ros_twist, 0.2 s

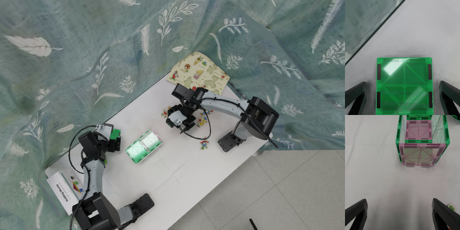R 212 -83 92, -18 69 -70, 98 19 -7, 82. L 361 208 25, 35 -34 -87, -70 -72 0, 90. Camera 126 -4 1091, 13 -9 -99, -58 -82 0

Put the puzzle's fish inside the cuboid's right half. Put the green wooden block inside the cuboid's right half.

right_twist: {linear: {x: -0.022, y: -0.115, z: 0.043}, angular: {x: -0.49, y: -0.07, z: 0.17}}
right_gripper: {position: 0.071}
left_twist: {linear: {x: -0.030, y: 0.015, z: 0.049}, angular: {x: 0.14, y: 0.29, z: 0.14}}
left_gripper: {position: 0.085}
